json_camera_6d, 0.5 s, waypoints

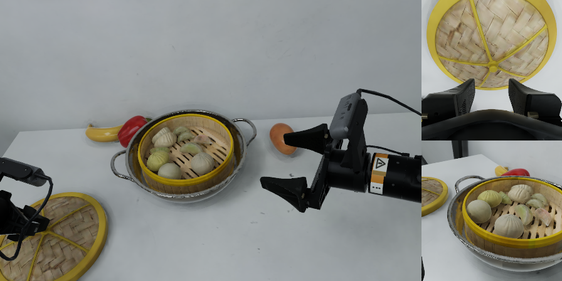R 115 32 482, -82 -10 56, 48 -64 59, 98. L -328 144 537, 18 34 92, -94 -22 27, 45. Camera 551, -7 -72 -70
{"right": {"position": [0.115, 0.032, 0.482], "rotation": [-0.302, -0.759, -0.577, 0.485, -0.643, 0.593], "gripper": 0.098}, "left": {"position": [-0.328, 0.144, 0.537], "rotation": [-0.292, 0.913, -0.284, -0.939, -0.217, 0.266], "gripper": 0.045}}

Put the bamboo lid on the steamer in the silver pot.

{"right": {"position": [0.116, 0.046, 0.472], "rotation": [-0.280, -0.769, -0.575, 0.455, -0.634, 0.626], "gripper": 0.098}, "left": {"position": [-0.330, 0.147, 0.544], "rotation": [-0.295, 0.912, -0.284, -0.934, -0.214, 0.285], "gripper": 0.044}}
